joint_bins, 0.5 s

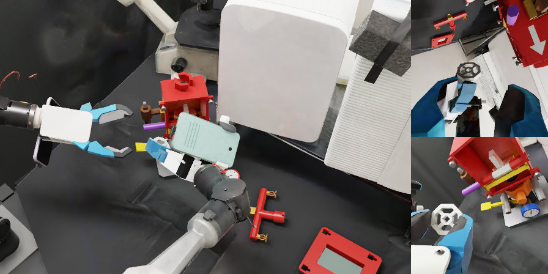R joints 0 74 -57 67 63 86, 316 -34 245, 42 78 -46, 53 -62 -58, 45. L joints 14 67 -48 -75 67 76, 299 43 265, 53 -81 -24, 81 42 41, 62. Camera -191 -482 1119, 53 34 -78, 54 -84 0

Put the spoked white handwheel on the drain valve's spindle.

140 131 124 131 122 131 0 128 128 128 128 128 128 119
